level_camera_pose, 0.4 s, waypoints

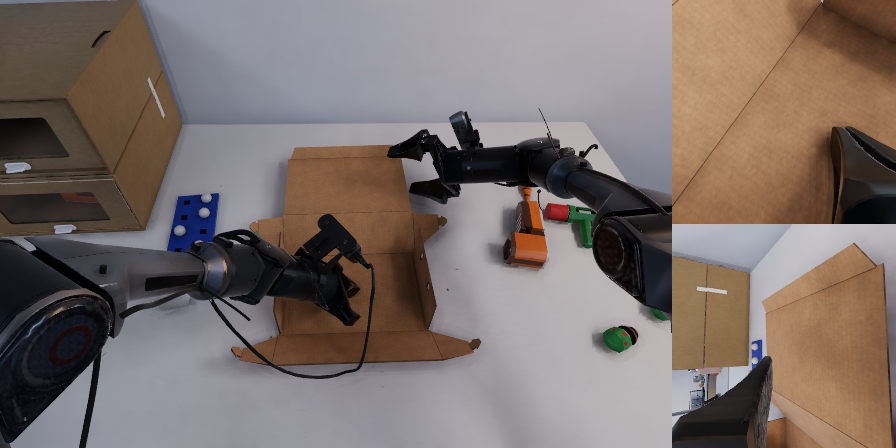R 122 493 556, -82 42 40, 47 88 4, 99. L 15 561 345, 54 77 34, 55 -2 -83, 0. Camera 575, -1 76 65, 100 1 0
R531623389418542540547588504099 L504640336554577534555498417000

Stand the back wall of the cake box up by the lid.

R522627394418542539547588504100 L502644336551579534556499417000
